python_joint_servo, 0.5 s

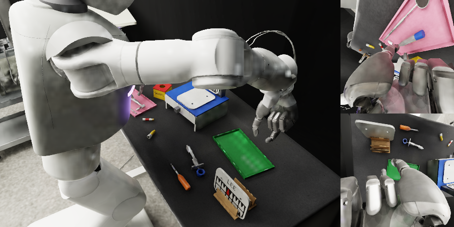R joints 114 -43 -46 66 -46 52 -36, 453 -396 203, -64 -11 -76, -63 63 45, 31, tips -50 -74 197, -48 -114 197, -30 -74 98, -9 -79 96, 11 -86 85. L joints 87 -71 -54 111 -98 -34 -24, 283 233 48, 5 -33 -94, 99 14 0, 24, tips -49 78 195, -49 113 197, -25 80 101, -5 81 94, 14 86 83. Camera -126 -782 819, 40 66 -63, 86 -52 0
right.servo_j([1.992, -0.744, -0.797, 1.153, -0.801, 0.909, -0.622])
right.gripper.move(0.031)
right.move_thumb(-0.050, -0.074, 0.197)
right.move_index(-0.048, -0.114, 0.197)
right.move_middle(-0.030, -0.074, 0.098)
right.move_ring(-0.009, -0.079, 0.096)
right.move_little(0.011, -0.086, 0.085)
left.servo_j([1.522, -1.236, -0.934, 1.940, -1.714, -0.597, -0.412])
left.gripper.move(0.024)
left.move_thumb(-0.049, 0.078, 0.195)
left.move_index(-0.049, 0.113, 0.197)
left.move_middle(-0.025, 0.080, 0.101)
left.move_ring(-0.005, 0.081, 0.094)
left.move_little(0.014, 0.086, 0.083)

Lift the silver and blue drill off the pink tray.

left.servo_j([1.413, -1.118, -0.918, 1.815, -1.666, -0.700, -0.398])
left.gripper.move(0.023)
